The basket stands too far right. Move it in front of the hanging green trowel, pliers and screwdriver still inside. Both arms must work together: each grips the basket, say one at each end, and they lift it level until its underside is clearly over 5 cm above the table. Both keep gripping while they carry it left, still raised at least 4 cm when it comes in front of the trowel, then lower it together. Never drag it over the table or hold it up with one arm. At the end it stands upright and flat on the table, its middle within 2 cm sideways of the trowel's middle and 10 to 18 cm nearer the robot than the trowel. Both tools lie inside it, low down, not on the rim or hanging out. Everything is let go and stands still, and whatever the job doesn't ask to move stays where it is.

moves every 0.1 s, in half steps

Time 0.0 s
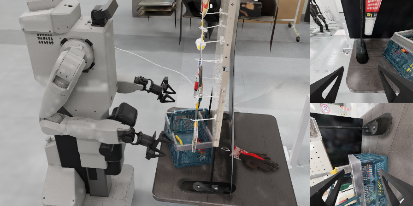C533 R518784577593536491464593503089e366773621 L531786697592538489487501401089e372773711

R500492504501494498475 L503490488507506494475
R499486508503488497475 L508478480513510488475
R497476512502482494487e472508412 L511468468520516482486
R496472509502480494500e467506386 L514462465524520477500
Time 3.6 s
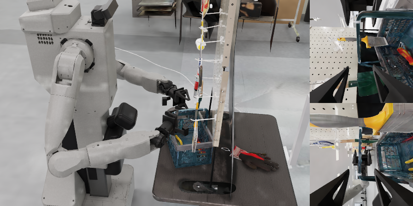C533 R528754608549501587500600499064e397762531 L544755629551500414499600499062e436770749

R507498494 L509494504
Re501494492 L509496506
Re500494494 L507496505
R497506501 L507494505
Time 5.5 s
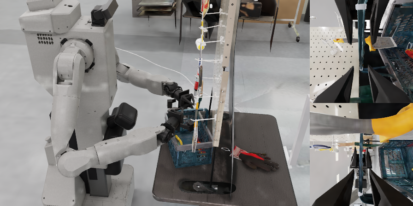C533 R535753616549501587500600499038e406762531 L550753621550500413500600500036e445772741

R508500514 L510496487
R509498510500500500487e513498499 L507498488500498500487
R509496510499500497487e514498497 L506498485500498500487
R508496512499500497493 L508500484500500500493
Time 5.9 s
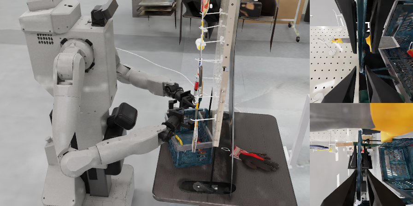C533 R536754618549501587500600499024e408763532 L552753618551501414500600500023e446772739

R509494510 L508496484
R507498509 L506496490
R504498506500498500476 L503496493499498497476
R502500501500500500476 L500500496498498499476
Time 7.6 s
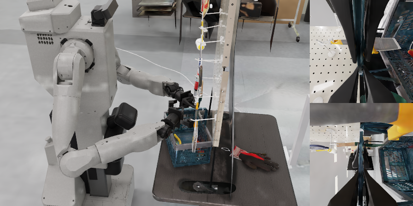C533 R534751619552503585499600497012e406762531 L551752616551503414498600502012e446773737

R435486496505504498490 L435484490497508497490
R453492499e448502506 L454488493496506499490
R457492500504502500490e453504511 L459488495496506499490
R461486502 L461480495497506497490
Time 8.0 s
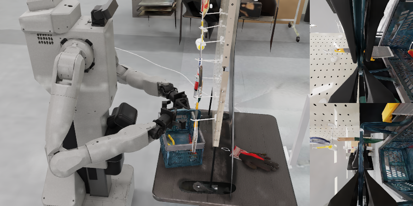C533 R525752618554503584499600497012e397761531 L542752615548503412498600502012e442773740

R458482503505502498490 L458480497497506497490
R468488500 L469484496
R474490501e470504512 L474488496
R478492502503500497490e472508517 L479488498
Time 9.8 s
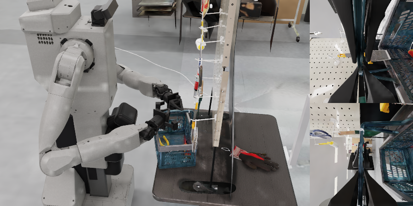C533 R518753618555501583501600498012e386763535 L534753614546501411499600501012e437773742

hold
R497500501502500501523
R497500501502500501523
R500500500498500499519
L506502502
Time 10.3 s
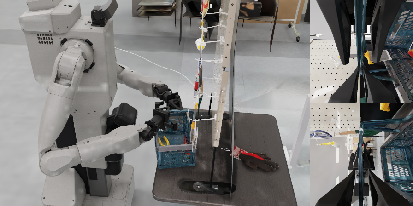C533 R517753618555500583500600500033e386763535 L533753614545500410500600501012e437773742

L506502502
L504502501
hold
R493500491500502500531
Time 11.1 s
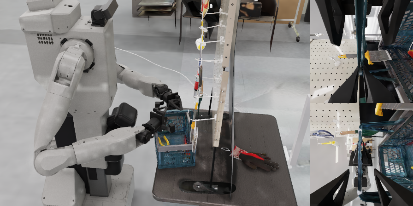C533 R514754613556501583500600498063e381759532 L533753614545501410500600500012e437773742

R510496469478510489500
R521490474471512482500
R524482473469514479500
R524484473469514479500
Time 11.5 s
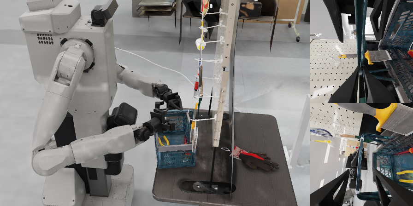C533 R517753608563510577511597478063e381757529 L533753614545501411500600500012e437773742

R525482475469514479500
R524482477469514481500
R525478480469514479500
R524476482469512479500
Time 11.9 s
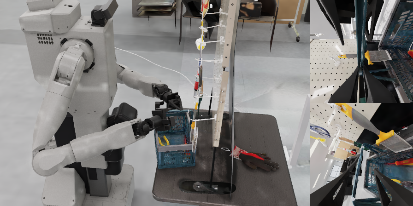C533 R521751604572518567520587456063e382756528 L533753614545501411500600500012e437773742

R524478482469512479500
R523478485469514479500
R521480489469514479500
R517482496471510482500
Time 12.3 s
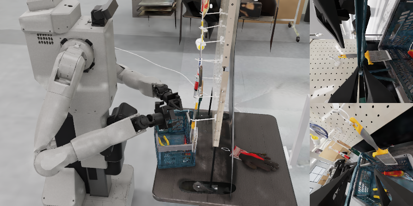C533 R526748600581522555525571435063e385756526 L533753614545501411500600500012e437773742

R517484494469510481500
R521480491469512479500
R519480495469512479500e518506503
R519482497471512482500
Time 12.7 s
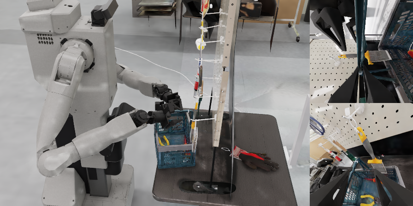C533 R530746598588522542527550418063e388755525 L533753614545501411500600500012e437773742

R521480495471512480500
R520478497471512480500
R521480495469512479500
R520478497469512479500
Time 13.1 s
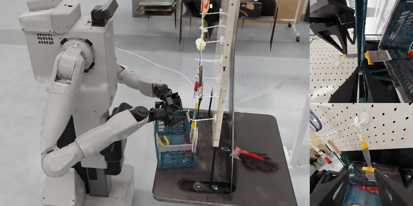C533 R534743596594517529524527407063e392756525 L533753614545501411500600500011e437773742

R520480493471512482500
R520480493472510483500
R519482495474510483500
R515490495481508488500
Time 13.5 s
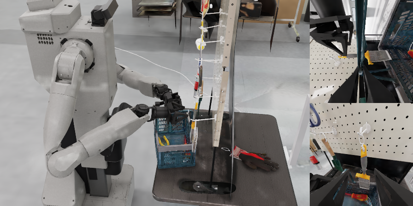C533 R538740595598511519518505402063e396757525 L533753614545501411500600500011e437773742

R512492498487504490500
R507496498493502495500
hold
hold
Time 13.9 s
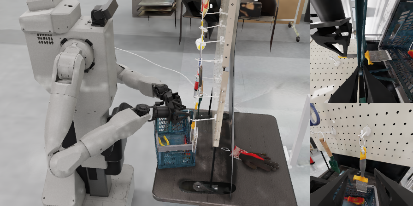C533 R539739594598508517517500401063e398757525 L533753614545501411500600500011e437773742

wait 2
R520504504500500500493
R539506505500500500493
R557502503500500500486
R562500505499500497491
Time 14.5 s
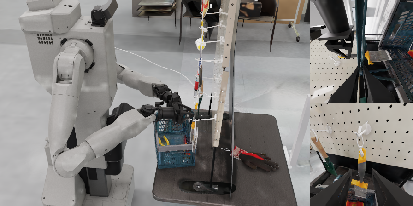C533 R546740595598509516516500401048e404759527 L533753614545501411500600500011e437773742

R552498505499500497484
R536498506500500500489
R517496505500500500460
R505500504500500500467
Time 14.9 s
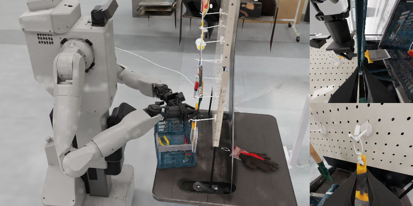C533 R553740595598508516516499401021e410761530 L533753614545501411500600500011e437773742

R501502503500500500480
R499504502500500500480
R499502502500500500480
R499486502
R499470502
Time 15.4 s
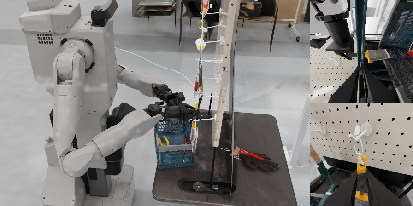C533 R553740595598509515516499401021e410761530 L533753614545501411500600501011e437773742

R499462502
R500458500
R501466496
R503474493
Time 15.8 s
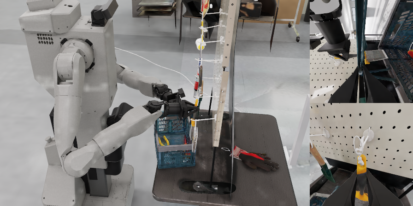C533 R552736597598510517517499401021e412761530 L533753614545501411500600501011e437773742

R507480494504500491490
R509484493503500486490
R509488493502502484490
R508492497501502486490
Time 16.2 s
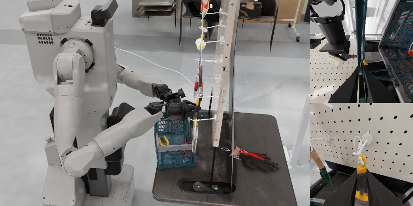C533 R554734596599502517517499401021e412761530 L533753614545501411500600501011e437773742

R506494496502502490490
R503498497
R501508498
R501514498
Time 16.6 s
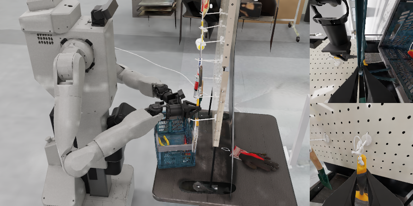C533 R555735596599499516516499401021e411762531 L533753614545501411500600501011e437773742

R500518500
R500516500
R499510502
R498510499
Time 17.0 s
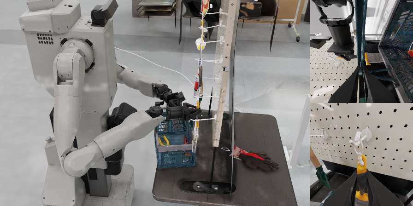C533 R555738595599499516516499401021e411762531 L533753614545501411500600501011e437773742

R498510499501500503490
R497514501
R497508501
R497506501
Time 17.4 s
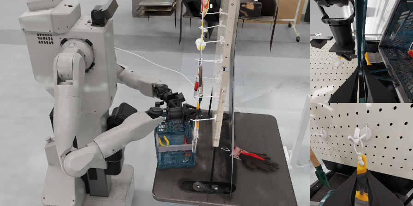C533 R555739595599499515515499401021e410762531 L533753614545501411500600501011e437773742

R497504501
R497504501
R497504501
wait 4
R500500500499500502516
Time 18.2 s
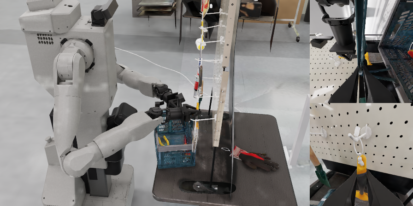C533 R555739595599500515515499401021e410762531 L533753614545501411500600501011e437773742

R500500500499500502516
R500500500500500500515
R500494500
R500496500
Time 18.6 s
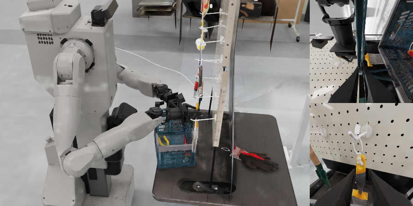C533 R554740595599501516516499401035e410762531 L533753614545501411500600501011e437773742

R502498501
hold
R488498497500500500529
R476498495500500500529
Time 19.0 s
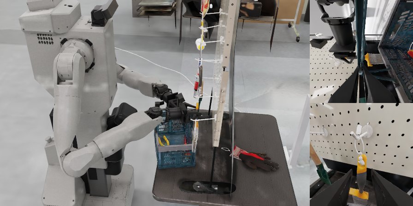C533 R553740596599501516516499401055e409762531 L533753614545501411500600501011e437773742

R464498492500500500516
R458500486
R466498489509496506500
R474502496519492512500
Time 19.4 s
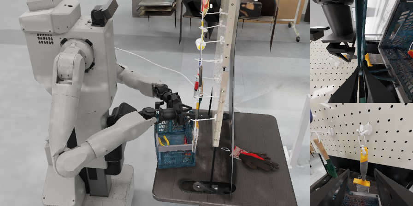C533 R546741596598504519519505402063e402760528 L533753614545501411500600501011e437773742

R477504499526488515500
R473504502529488518500
R471510504529488520500
R470508505529486520500
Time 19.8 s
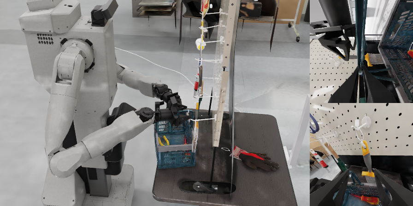C533 R540743599595511530526529408063e397759528 L533753614545501411500600501011e437773742

R473508504529486518500
R473508502529486518500
R473510504529486520500
R473508504529486520500
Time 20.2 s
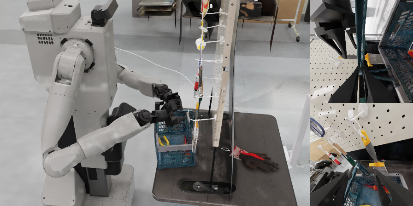C533 R534745601588516544530552420063e392758527 L533753614545501411500600501011e437773742

R473506504529488520500e473502509
R473508504529488520500e472504511
R472510506531486519500
R472510506531486519500
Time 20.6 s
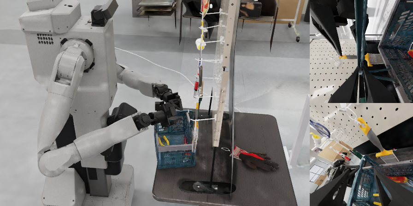C533 R528747604580517557529572437063e387758528 L533753614545501411500600501011e437773742

R477512499529488520500
R476512501529488520500
R475512503529488520500
R475512503529488520500
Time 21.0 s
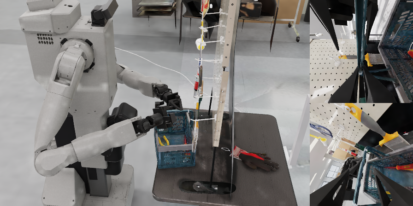C533 R523749606572516567523586455063e384757529 L533753614545501411500600501011e437773742

R476510501531488519500
R478510500531488519500
R478512502529488520500
R476510501529486520500
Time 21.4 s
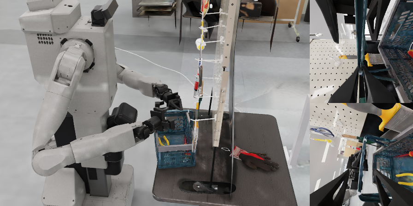C533 R516752609562508578512597480063e381757529 L533753614545501411500600501011e437773742

R478508502528488517500
R481510499524490516500
R486508499519492512500
R489506500513494510500
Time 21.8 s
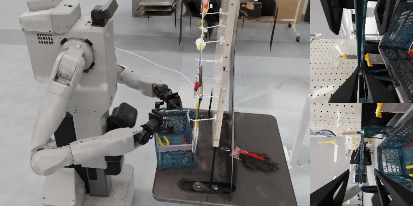C533 R512753609556501583503600497063e379757530 L533753614545501411500600501011e437773742

R504506512507498505489
R514504525502498501489
R516500519500500500494e523508501
R519492512499502497487e522506498
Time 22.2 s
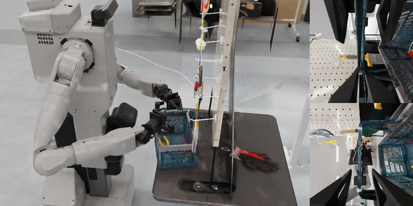C533 R513754613555500584500600500048e382759531 L533753614545501411500600501011e437773742

R517496511498500499487
R515498517500500500493
R515500512
R512498509
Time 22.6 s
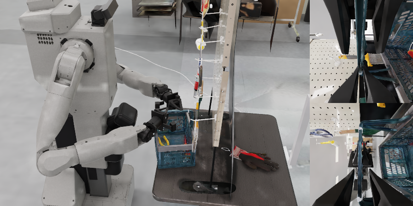C533 R515753616554500584500600499037e384760532 L533753614545501411500600501011e437773742

R512500509501500498487
R513500510501500498487
R512500509498500499494
R507498505498502499477
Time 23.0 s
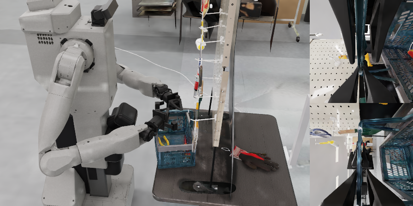C533 R517753618554500584501600500018e386762533 L533753614545501411500600501011e437773742

R504498500500502500477
R503504499497500501489
R503502499500500500489
R503502499500500500489
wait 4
R501492498 L500490500
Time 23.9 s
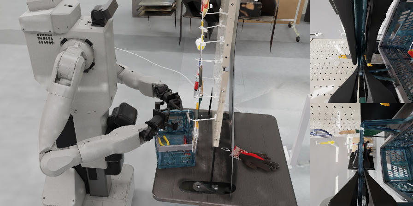C533 R517753618555500584502600499012e386762533 L533753614545501411499600501011e437773742

R500482500 L500480500
R487474499 L486472497
R475468499500502500490 L475464497499504497490
R460452499 L459450495494504498490
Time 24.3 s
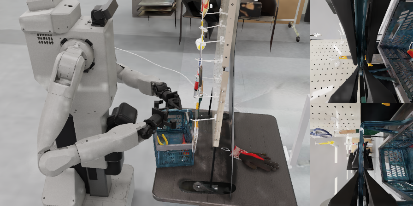C533 R515751618556502583500600498012e384760532 L531751614545504411498600504012e437773743

R451444498503498497490e461482491 L450440496494502498490
R447428498e461480489 L448424497494500498490
R447418498 L448414497494500498490
R457424500 L458418498493502497490
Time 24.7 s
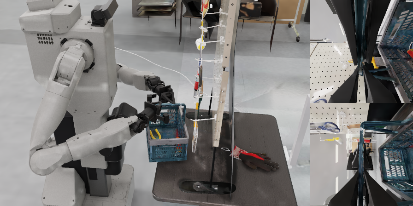C533 R506740617556502583499600498012e378757530 L522741613545505411497600504012e435773744

R465434501 L466426499493502495490
R480460501e489496500 L481452499493502497490
R489474500e493504506 L490468498493502497490
R496484500 L496478499494502498490
